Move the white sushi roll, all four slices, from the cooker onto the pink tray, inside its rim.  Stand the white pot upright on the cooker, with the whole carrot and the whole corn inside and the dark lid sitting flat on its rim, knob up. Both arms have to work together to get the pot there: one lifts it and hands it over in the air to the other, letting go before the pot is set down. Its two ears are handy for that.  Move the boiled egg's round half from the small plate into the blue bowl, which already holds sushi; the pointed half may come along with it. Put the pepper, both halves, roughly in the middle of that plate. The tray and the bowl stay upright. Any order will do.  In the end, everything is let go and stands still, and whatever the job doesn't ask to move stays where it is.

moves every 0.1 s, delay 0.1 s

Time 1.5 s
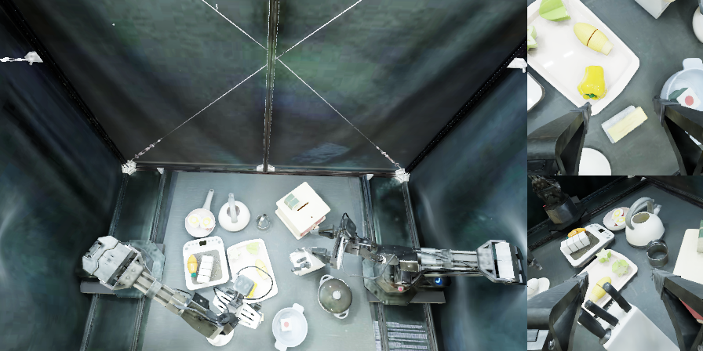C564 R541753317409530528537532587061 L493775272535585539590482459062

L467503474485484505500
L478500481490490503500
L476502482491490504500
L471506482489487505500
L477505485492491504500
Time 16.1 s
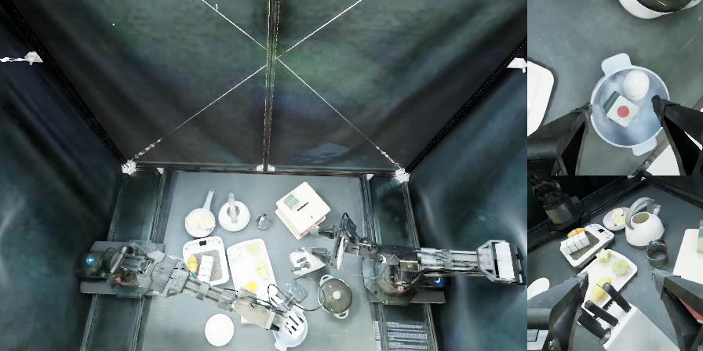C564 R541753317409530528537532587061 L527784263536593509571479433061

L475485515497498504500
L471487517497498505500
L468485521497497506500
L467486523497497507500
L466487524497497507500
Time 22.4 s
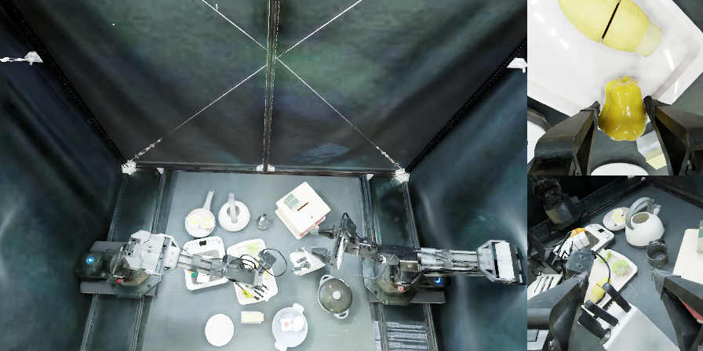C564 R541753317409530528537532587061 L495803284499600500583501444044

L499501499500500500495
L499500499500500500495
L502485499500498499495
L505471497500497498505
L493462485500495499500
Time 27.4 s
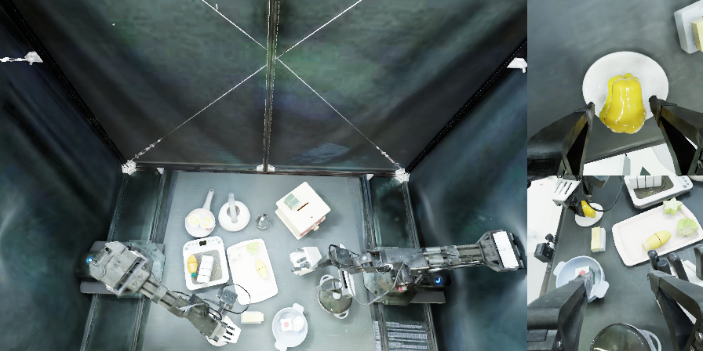C564 R545755284418555483494522597053 L468798250498600501594503465055

R513501484504491494500 L504458505498497497500
R515501483504490493500 L503452508498496497500
R510499487503493495500 L505462507499496498500
R512501489504493495500 L501473518499496499495
R514502490505493494500 L497480529499495499495
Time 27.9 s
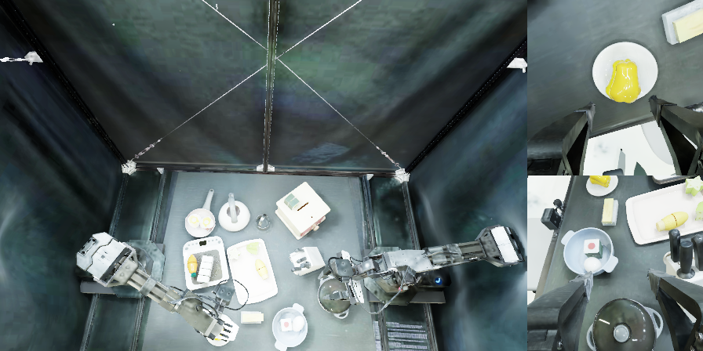C564 R551757279427565478485516597053 L467784253498600501595502468054

R517503489505492493500 L493483539500494499495
R513501491504493495500 L493488533500496500500
R513501494505494494500 L493493534500497500500
R515502495506494493500 L492497537500497500500
R519504495507493492500 L491498543500496500500
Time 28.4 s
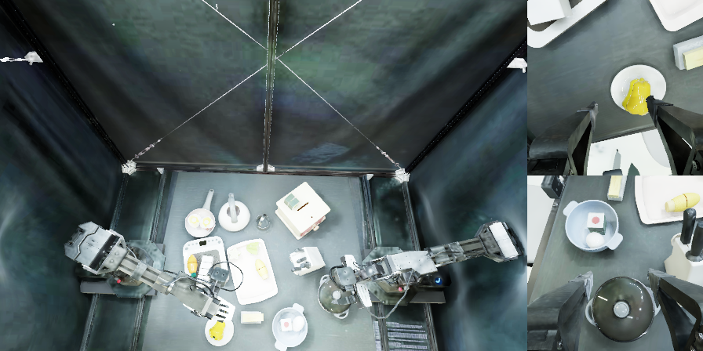C564 R557760276437574477477511597053 L464780265498600501596502473049

R514502496505494495500 L494498534500496499500
R514502499505495495500 L494498533500496499500
R516502500506495493500 L492499536
R520504501508494492500 L492499543500497500500
R514502500506496494500 L495499534500496499500
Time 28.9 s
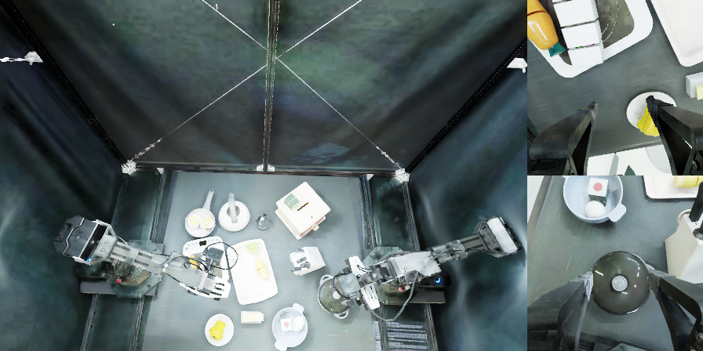C564 R565763277448583480470504595053 L460780281497600500597503477049

R511514501504497496500 L494501533500496500500
R508524501503498497500 L493502533500496499500
R509531501503498496500 L494502535500495499500
R509530500503498496500 L494502531500496499500
R507524501502499497500 L496502522
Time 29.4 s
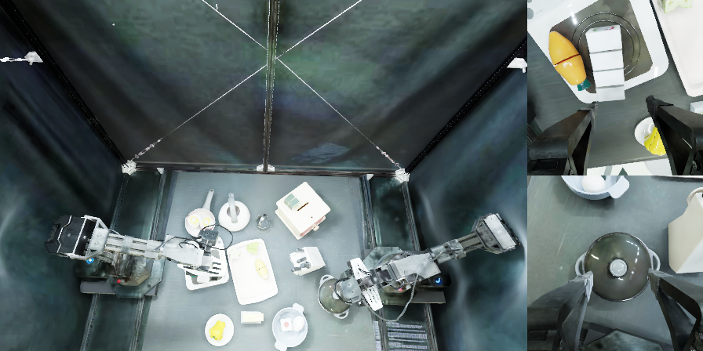C564 R570771277454587484466499594053 L456781295498600500599502484049

R505520500 L497505516
R503518500 L498508512500499500500
R503517499 L498509510
R502515499 L499508509
R503514499 L500508509500498500500
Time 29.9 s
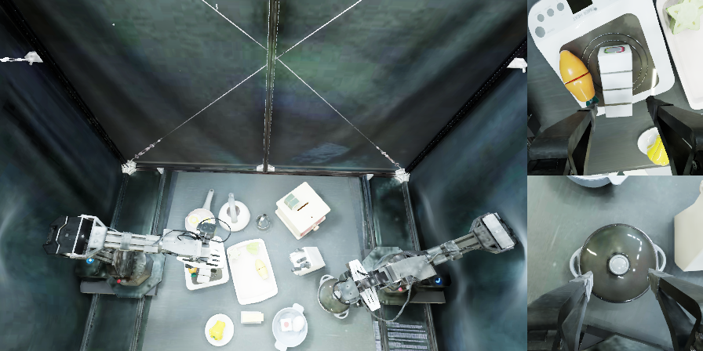C564 R571778278454587484465499594053 L455783300498600500599502485049

R503513499 L499508508
R503512499 L499508508
R503513499 L499508508
R502509499 L499506506
R502506499 L499504505
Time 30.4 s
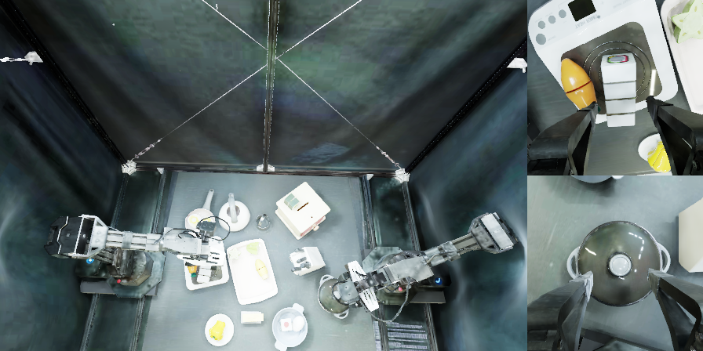C564 R571781278454587484465499594053 L454785302499600500599501486049

R503505500 L500502503
R503505500 L500502503
R502504499 L501502503
R502503499 L501502504
R502504500 L501502503
R502503499 L500502503
R502503499 L500502503
R502503499 L500502503
R502503499 L500502503
R502503499 L500502503
R503504500 L501501503
R503504500 L500502503
R502503499 L501501503
R502503499 L500502503
R503504500 L500502503
R502503499 L501501503
R502503499 L500502503
R502503499 L500502503
R502503499 L500502503
R502503500 L501502503
R502503500 L501501503
R502503499 L500502503
R503504500 L500502503
R502503500 L501508504
R502503499 L501515504
R498510499500501499500 L500521503
R493517498500502499500 L499522503
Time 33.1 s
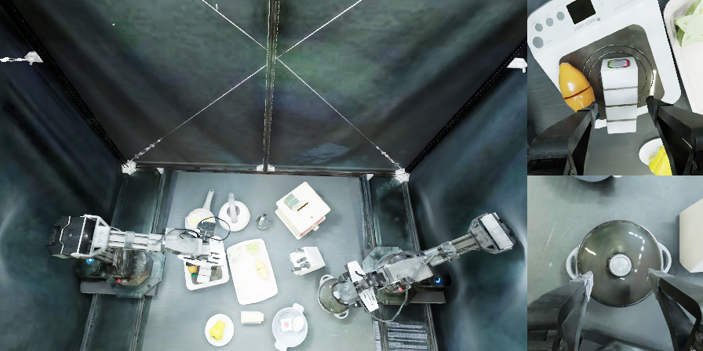C564 R570782277454588484466499594053 L454789302499600499599501486049

R494524499 L500522503501499500500
R498526499 L500521504
R501518500 L500515503
R502510500 L500508502
R503505501 L500503503
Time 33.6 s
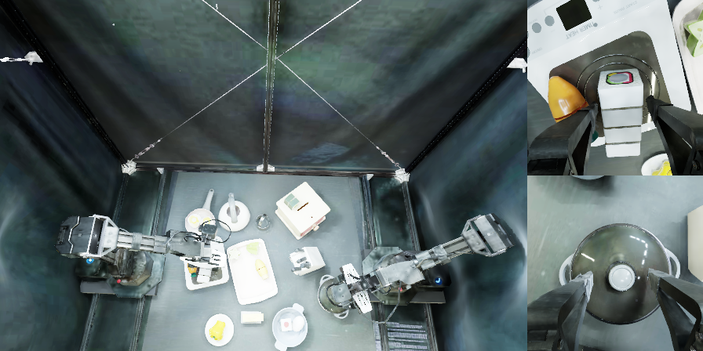C564 R568789277454588485466499594053 L454796302499600500599501486049

R503504501 L500502502
R503504501500500499460 L499502502500499500495
R502503501500500499460 L499502502500499500495
R503503501500500499461 L500502502500499500490
R503504501500501499475 L500501502500499501490
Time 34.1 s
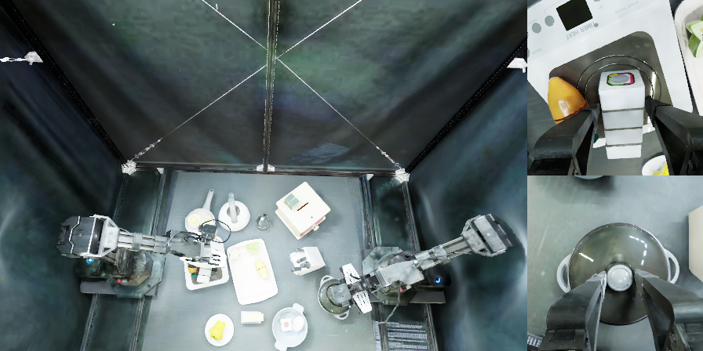C564 R568789277454588484466499594026 L454796302499600500599501486042

R502503501500501499475 L500501502500499500490
R503503501500500499475 L500501502500499500490
R502503501 L501501502500499500495
R503503501 L499502502500499501495
R499485500 L503487502500499500495
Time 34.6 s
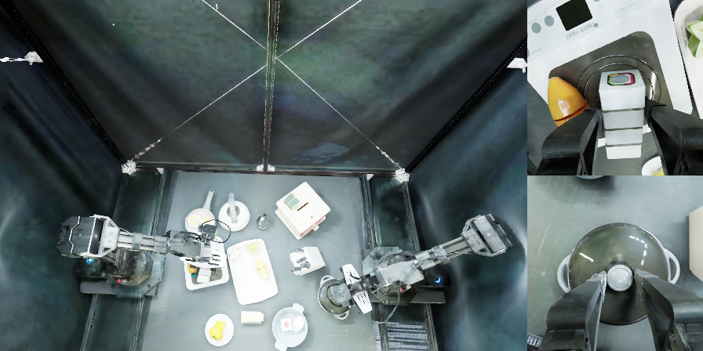C564 R568789277454588484466499594026 L454796302499600500599501486037

R497468497499501501490 L507473503500499498505
R495464483499496502490 L516463501500495497500
R496469471499491502490 L522462499500491498500
R498478468499489501490 L522468499500491498500
R497488465499488501490 L527479496500490498500
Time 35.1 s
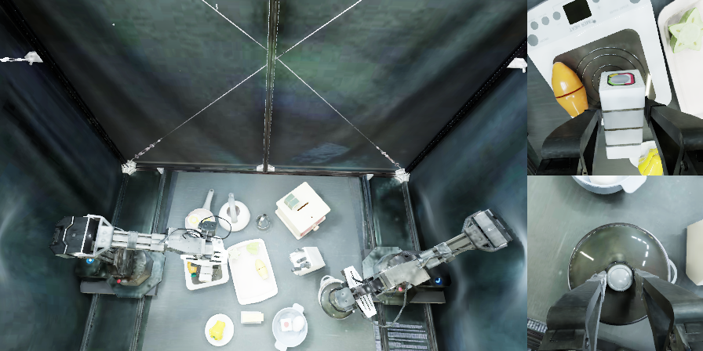C564 R568779271455587481461499592026 L458786302499600500600501494037

R497496461499487500490 L533489494500490498500
R497498456499486501490 L539494491500490498500
R497498466499490501490 L530496494499493499500
R496500466499489502490 L533497493500493499500
R496502463499487501490 L539498493500491498500
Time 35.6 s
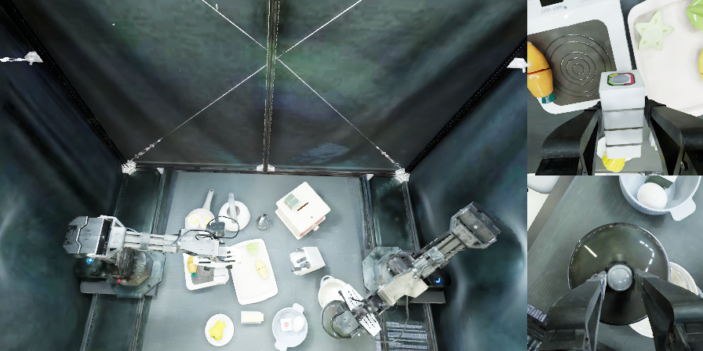C564 R567779256460588473444499583026 L470783300499600500600501510037

R497504459499485501490 L542499490500491498500
R498513465498488501490 L540503491500490498500
R500521473499492501490 L537507492500490498500
R501523480499494500490 L532507493500492498500
R504522484500495500490 L528505496500493498500
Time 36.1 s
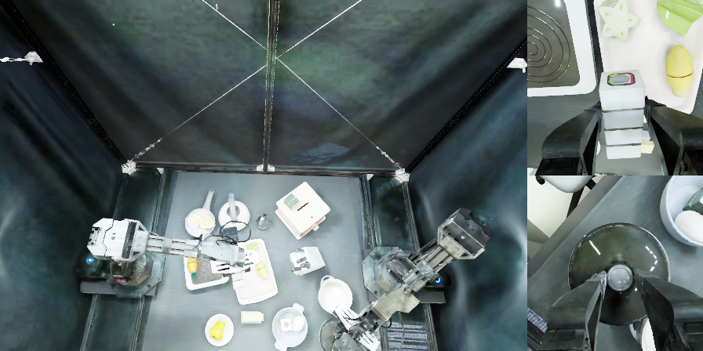C564 R566785243464587467432499573026 L484786296499600500597501524037

R504514492 L519501497499496498500
R504513496 L512502499500497498500
R503513499 L508505499500497498500
R503514499 L507507499
R504512500 L506506499500498499500
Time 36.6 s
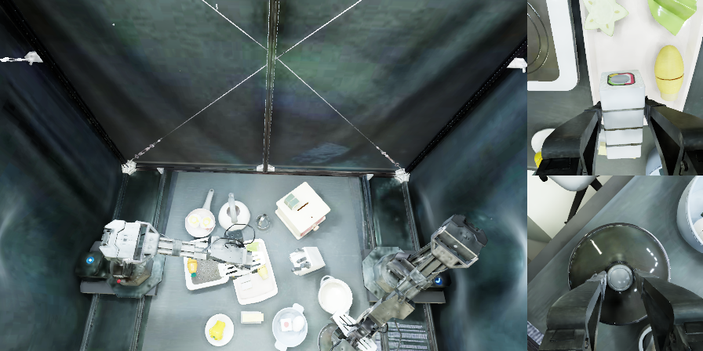C564 R566792240465587466429499571026 L489789295500600500595500531037

R504511500 L503506499
R503510500 L502506499500498500500
R503510500 L502507500
R504509500 L501507499500498500500
R504507501 L501505499
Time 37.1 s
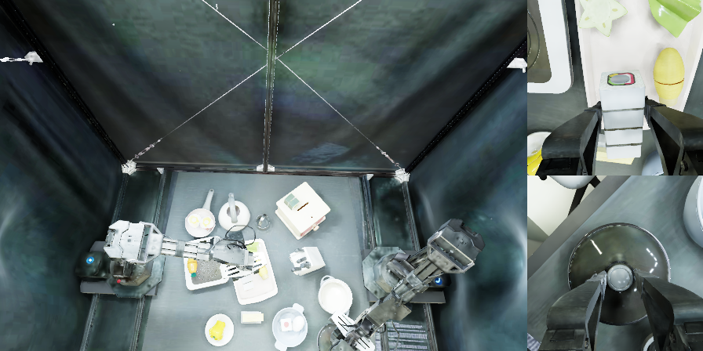C564 R566795240465587466429499571026 L490792295500600500594500533037

R504503500 L501501498
R504502501
R504501501
R503500500
R504501500
R504502501
R504502501
R503501501
R504501500
R504502501
R504501500
R504502501
R504501501
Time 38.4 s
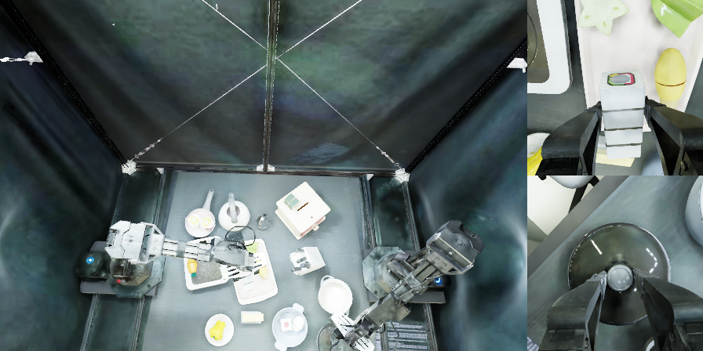C564 R566796240465587466429499571026 L490793295500600500594500534037

R504501501
R504501501
R503501501
R504501501
R504501501
R503500500
R503501501
R503500500
R504501501
R504501501
R504501501
R504501501 L498509499
R503501500 L496518497500500501500
R505509501500499498490 L496523497
R506516502 L496525497
R505520503 L498525498
R504520503 L499524499
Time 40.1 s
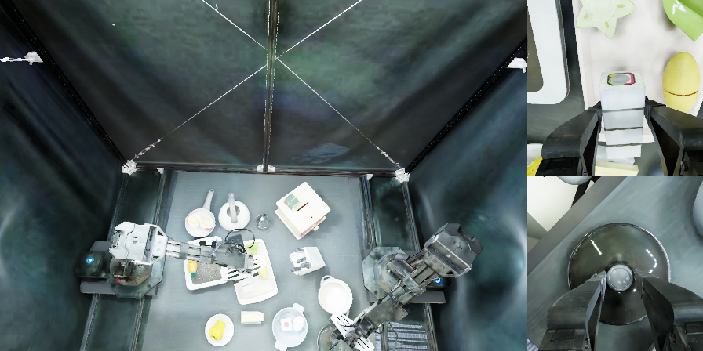C564 R567800240467588466428500570026 L489800294500600500594500534037

R503513503 L498516499
R503507502 L497510500
R503502502501500500515 L498504500500501501514
R504502503501500500515 L498503500500501501513
R503502502501500500513 L498503500500500501508
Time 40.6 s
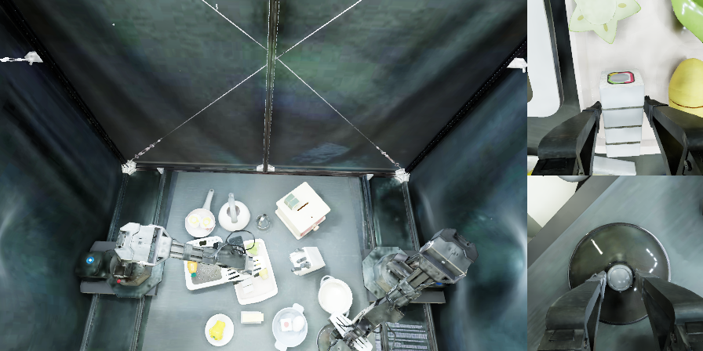C564 R567803240466588466429500571038 L489804294500600500594500534049

R503501502 L498503500
R504501501 L497503500
R504501501 L498503500
R504501501 L498503500
R502483498 L501487500497502500500
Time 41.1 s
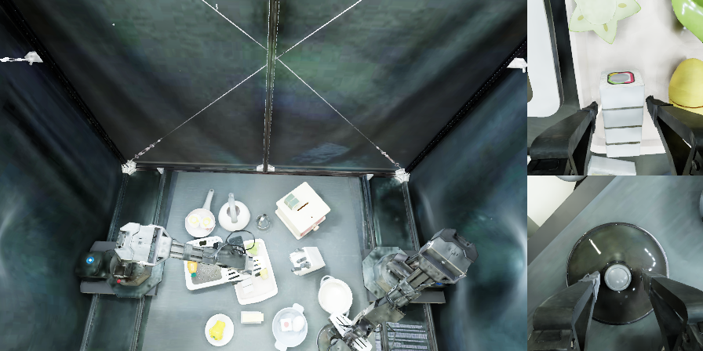C564 R567804240466588466429499571039 L489804294500600500594500534049

R499466496498500500500 L504471499494503498500
R498456495499507503500 L503450501490504496500
R498457495499516505500 L502436504487504494500
R499465499502516507500 L488447507487504496500
R497470502503512508500 L476462508487504497500
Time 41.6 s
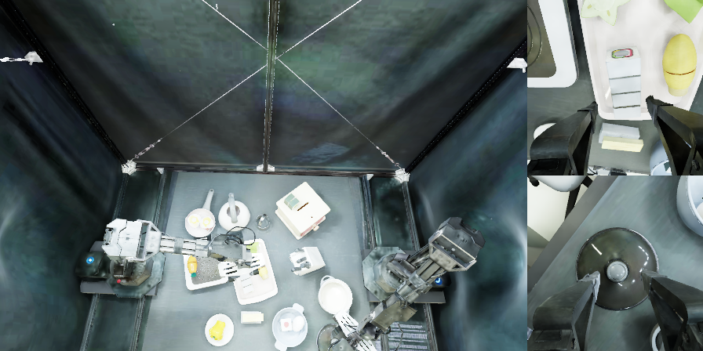C564 R567791240460588474442498582039 L487787293502599486596502526049

R496473505503511507500 L466474507488504499500
R496480502501508505500 L475485506492502500500
R497485505501509504495 L472493506492501500500
R496486508501511504495 L466498506492502499500
R496486511501513505500 L460498509491502499500
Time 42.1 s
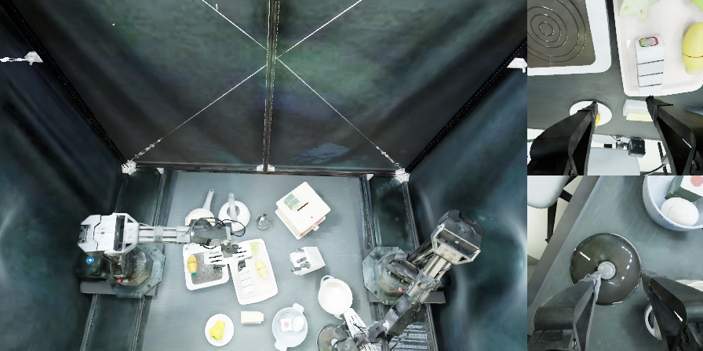C564 R566785244451586486457490590036 L474780295502596472598504520049

R497489506500508504500 L472500507493501499500
R497490508501508504500 L471500506493501499500
R497492511501511504500 L466501506492502499500
R496491515501514505500 L459501508491502499500
R497492509501509504500 L472501507493500500500
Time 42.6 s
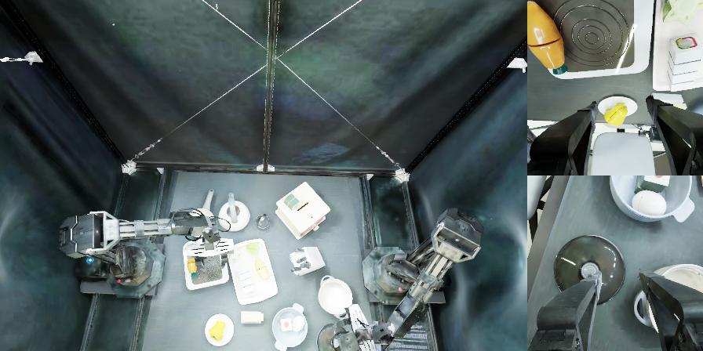C564 R565783250445583497475486596035 L460779298503592461599503514049

R497495513502509504500 L472503505492501500500
R498496517502511505500 L466505504490503499500
R497498522503513505500 L460505507488503499500
R500500516503508503500 L473504505491500500500
R499501518503511503500 L481511503493500500500
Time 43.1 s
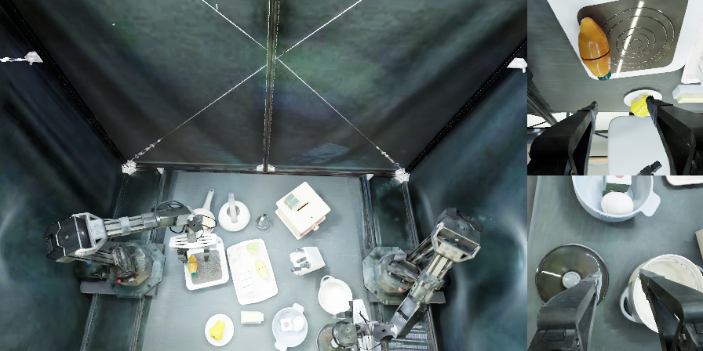C564 R564781256441580509491483598035 L446780301503587450599502510049

R499502519503514504500 L484518500494501500500
R499502518504513504500 L487518502494500500500
R499504518504512504500 L492512501496499501500
R500506516504511503500 L496507500497499501500
R500506515503510503500 L498504499
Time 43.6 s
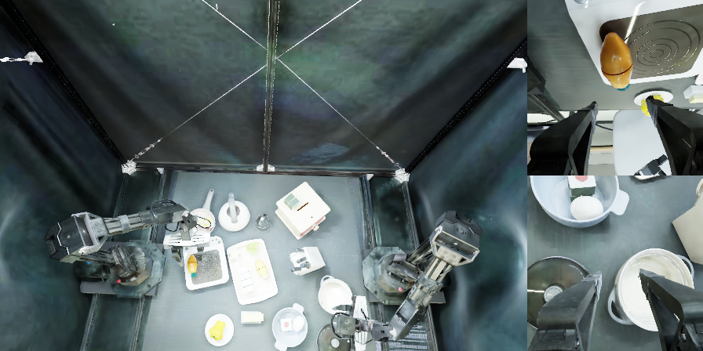C564 R563782262440577523512480597035 L442784301503584446600501508049

R500505514503508503500 L498504500
R500504512503506502500 L499503500
R500505508502506502500 L499503500
R499507506502507503500 L499503500
R499507504502507503500 L498503499
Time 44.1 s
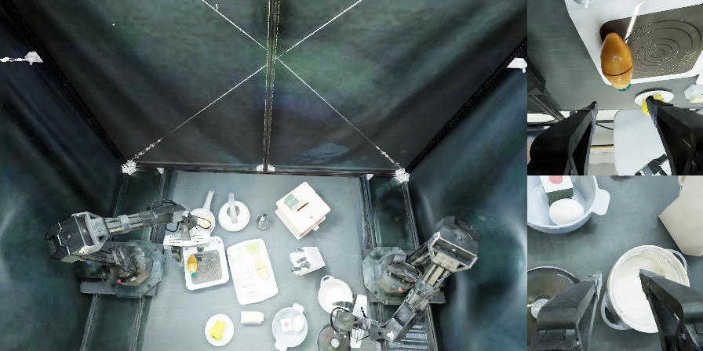C564 R562785266441575531524479595035 L442785301503584446600501508049

R499506502502506503500 L499503500
R499503501501503502500 L499503500
R498498499 L498502500
R498496498 L499502500
R498497499
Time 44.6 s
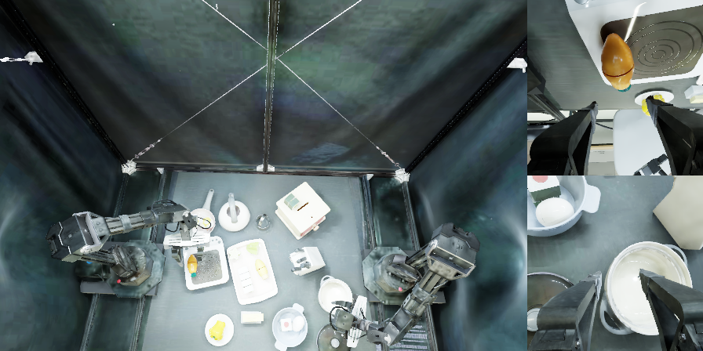C564 R563787267442574535528478593035 L442785300503583445600502508049

R498497499
R498497499 L498502500
R499497499 L499502500
R499497499
R499497499
R499497499
R498496498
R499497499
R499498499
R499498500
R499498499
R499498499
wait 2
R499498499
hold
R500498499
hold
R503500502501495500500
R506501503501490500500
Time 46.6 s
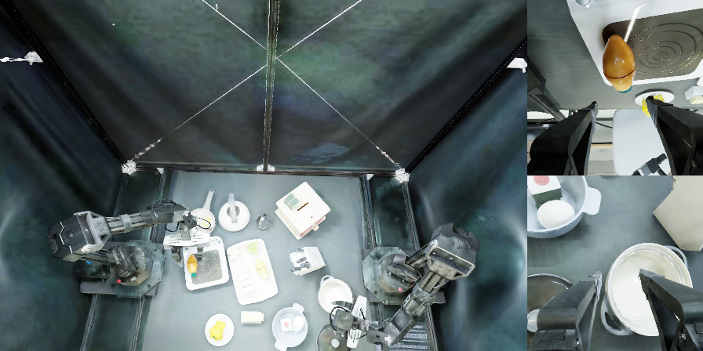C564 R562787266441573535528478593035 L442785300503583444600502509049

R509502504501483500500
R511503505501479499500
R511503505501477499500
R512504505501476500500
R512503505501476500500
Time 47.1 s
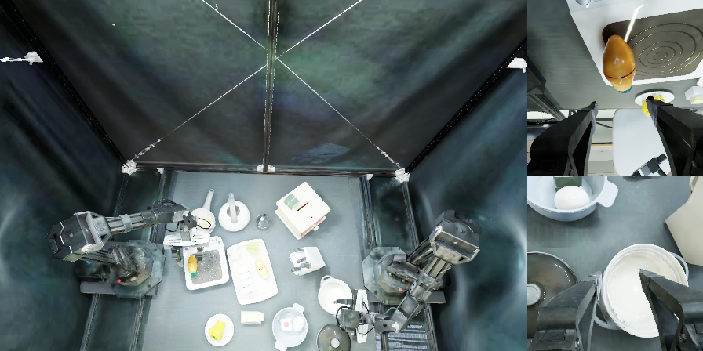C564 R566787267434573516500478598035 L442785300503583444600502509049

R512504505502476500500
R512504505502476499500
R512505506502477499500
R511505506501478499500
R512507506501478499500
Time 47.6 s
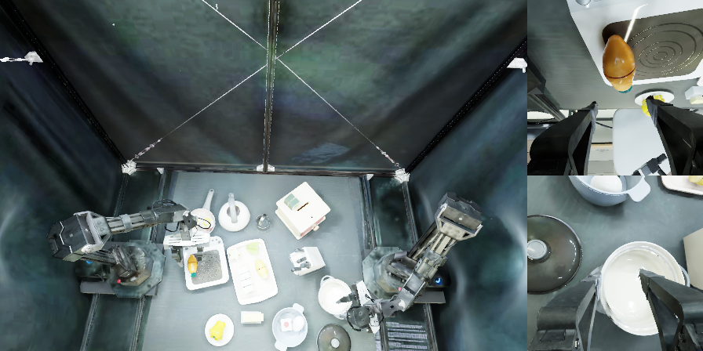C564 R570787267433573491463477590035 L442785300503583444600502509049

R513507506500478498500
R513507505500479498500
R513506504498480498500
R513508504498486496500
R509504502496489497500
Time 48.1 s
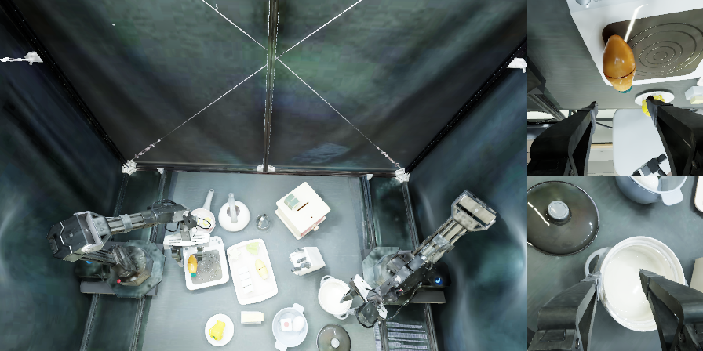C564 R575788268440575472435474572035 L442785300503583444600502509049

R509505502495492496500
R507503499494493497500
R509502499494489497500
R509502499494486497500
R508500499493484496500
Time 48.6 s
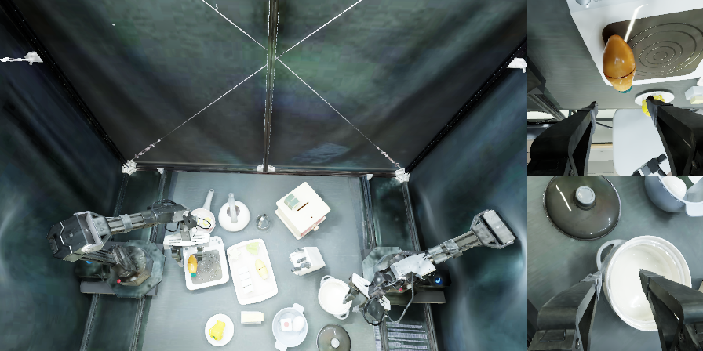C564 R579789268451576457417475550035 L442785300503583444600502509049

R508504498492488496500 L500507501501499500500
R508508497493491496500 L500514501501497500500
R506517497495496497500 L500521501501496499500
R505527497497500497500 L499523501500496499500
R504532499498502497500 L500522502500496499500
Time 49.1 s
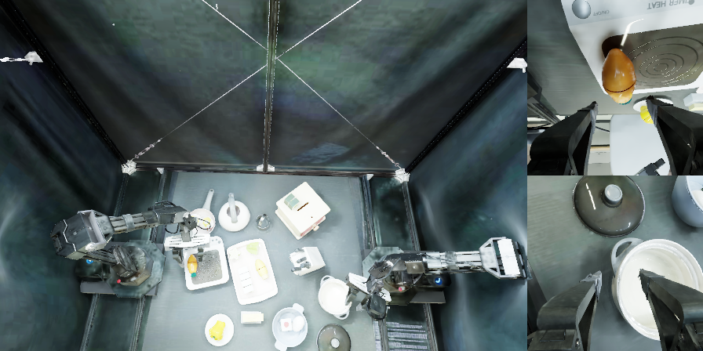C564 R581792268460574446410478537035 L442790301505584445599501511049

R504532499498503497500 L499522501500496500500
R505522499498503496500 L499514501500497500500
R506512500498504495500 L499507500
R506506499498503496500
R507505499498501497500
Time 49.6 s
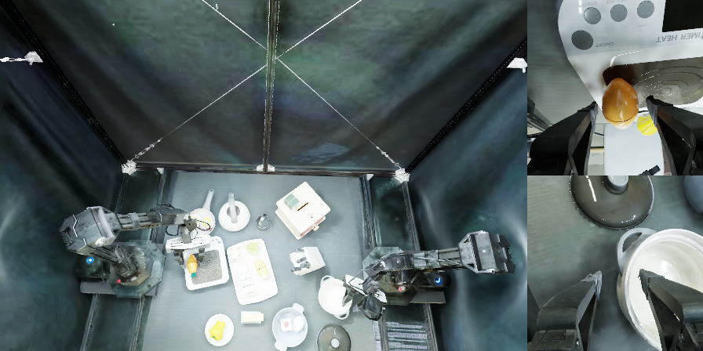C564 R581800268459573446410479539035 L442797301508583445599500515049

R506505499499501498465 L499500499500499500495
R506504500499501498465 L499501500501500500495
R506504500499502497479 L499500500500500500490
R506504499499501497488 L499500500500500500490
R506504499499501498488 L499500500500500500490
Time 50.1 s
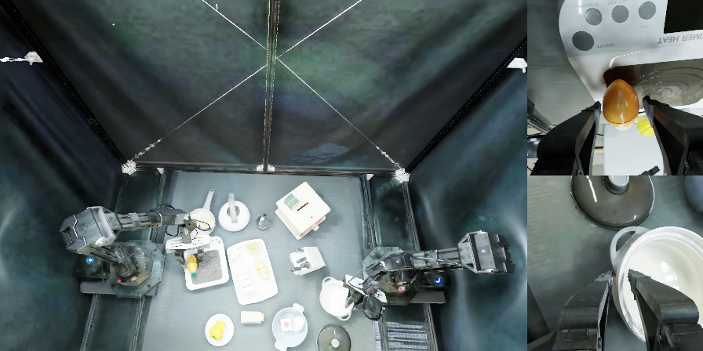C564 R581800267460573445410479538013 L442797301508584446599500515039

R506504500499501498488 L499499500500500500490
R505504500 L499499500500499501490
R505504499 L499500500500500500490
R506504500 L499499499500500500495
R506504500499501497490 L499500500500500500495
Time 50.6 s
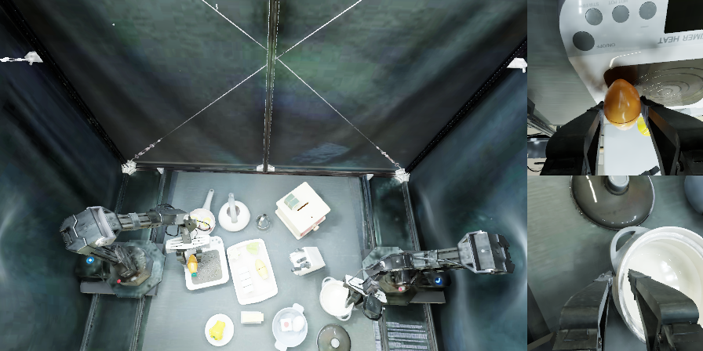C564 R581800267459573445410479538013 L442797301508583446599500515033

R502489496499501498490 L502489501501498500495
R497474493499502499490 L504478503502497499505
R493460488501504501490 L505462504502496499500
R493467490501504502490 L504470504501497499500
R493465488502505503490 L503465503501496499500
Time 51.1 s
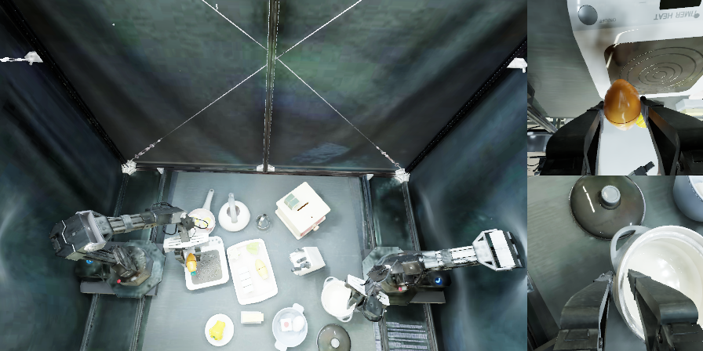C564 R580792265459574447412483544012 L442790301509584446598501518033

R493472492501506502490 L503476503501497499500
R479467487501509504490 L506466502502496499500
R465465486501515503490 L509457501502494499500
R456471484501514503490 L515456497502494499500
R454482487502511504490 L519462495502495499500
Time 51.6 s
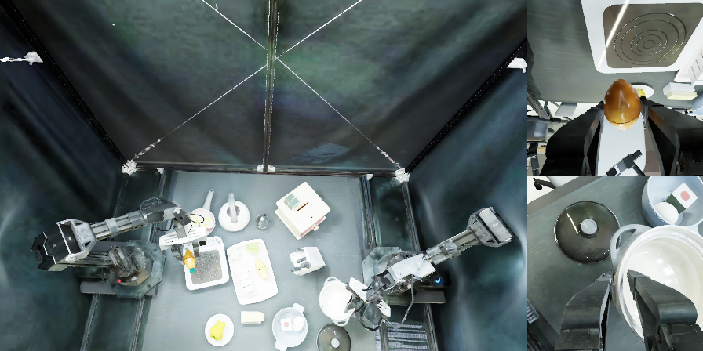C564 R571778260449575458423482561011 L444774301514584448596501528033

R453491492501512503490 L522467493502496499500
R468493493500507503490 L516477495
R469494494500506502490 L520481493501498498500
R464494494499509501490 L526482491501497498500
R456494494498512502490 L532481489501497499500
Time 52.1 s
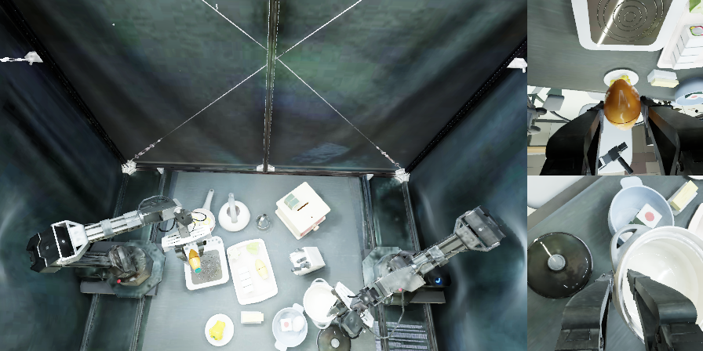C564 R556776258442575468433479571011 L451765299516585450594501533033

R468495496499507502490 L524485493
R467494498500507503490 L525487492501498498500
R462494501499510502490 L529486491501497498500
R454492501499512502490 L534485488501496498500
R467494502500508502490 L524488491
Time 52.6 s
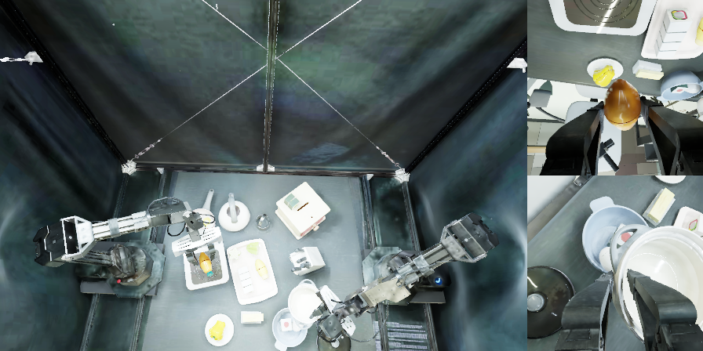C564 R543776257438574475443479580011 L461761296518586452593501537033

R468494504500507502490 L525487491500498498500
R464494506499509502490 L529485490501497498500
R459493508499511502490 L532484488501497498500
R468493506499508502490 L525487490
R473494506499507501490 L522489492501498498500
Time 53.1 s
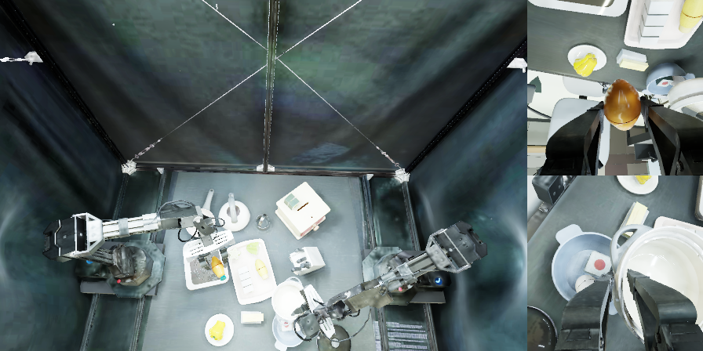C564 R527775259434574485456478587011 L472757292521586453591501542033

R476495506499507501490 L520489494501497498500
R477494506499507501490 L519489494
R480494505499505502490 L517489493
R483494504499504502490 L514490494500499498500
R485494504499504502490 L512491495
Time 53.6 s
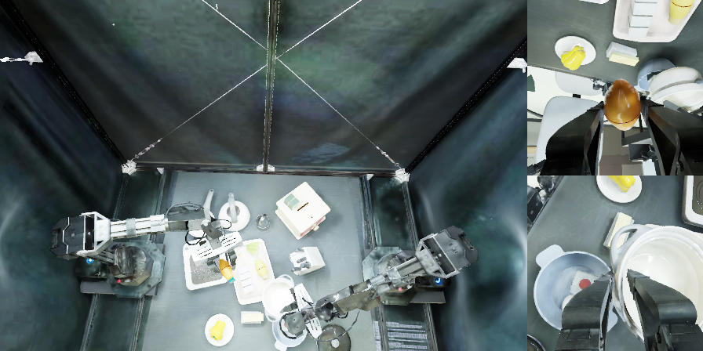C564 R520774261433574490462478590011 L478756290522586454590501544033

R486493504499504501490 L511491496
R488494504498504501490 L511491495501499498500
R488493503498503502490 L511491494
R488494504498503502490 L511491494
R491493503499502502490 L508492496
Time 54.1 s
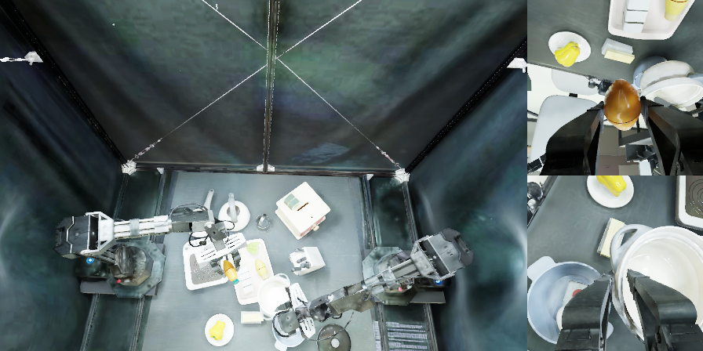C564 R516774262433574493466478591011 L481755289522586455589501546033

R493494503 L506492497
R495494502 L504493497
R496494501 L504493498
R496494501 L504493497
R496493501 L504494497
R496494501 L504494497
R496494501 L504493497
R496495501 L504493497
R496494501 L504493497
R496495501 L503493497
R496495501 L504493497
R496494501 L504493497
R496493501 L504493498
R497495501 L504493497
R497494501 L504493498
R496493501 L503493498
R496494501 L503493497
